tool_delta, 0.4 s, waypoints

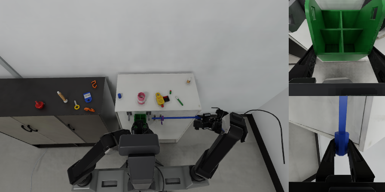R 373 977 422, -32 69 64, -1 -68 73, 22. L -20 1002 380, -1 51 86, 100 0 1, 80. Camera 958, 1 86 52, 100 -1 0

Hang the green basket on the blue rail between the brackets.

R507501502499500499478 L490499507500500500459
